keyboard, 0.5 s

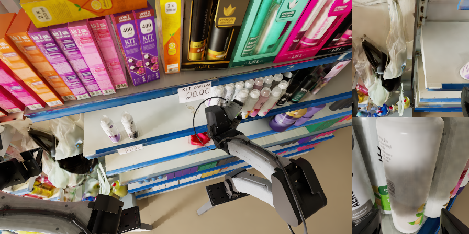R 256 635 443, 60 28 75, 79 -4 -62, 55. L -426 453 169, -21 56 80, 96 -1 26, 98. Camera 707, 0 84 54, 100 0 0

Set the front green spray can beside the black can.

R> d7 w9 e3 x1
